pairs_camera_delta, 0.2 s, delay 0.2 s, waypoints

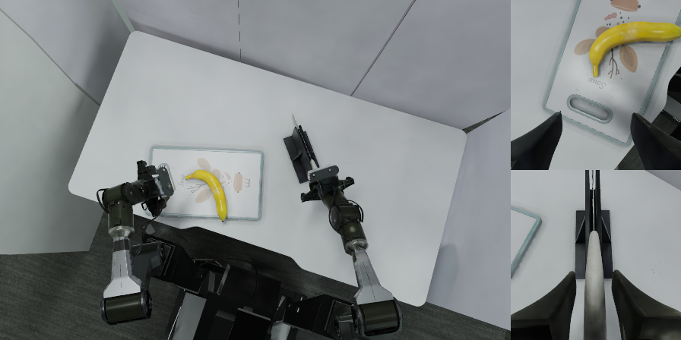R 185 21 1313, -18 -44 88, 94 -34 3, 35. L -268 45 1280, 25 -11 96, 28 96 3, 70. Camera 1437, 0 -16 -99

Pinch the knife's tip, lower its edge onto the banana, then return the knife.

R: position x=+10 y=+23 z=-44 rotation rx=-0.4 ry=+0.1 rz=-0.1 grip=+35 | L: position x=+1 y=-1 z=+1 rotation rx=+0.3 ry=+0.0 rz=-0.3 grip=+1
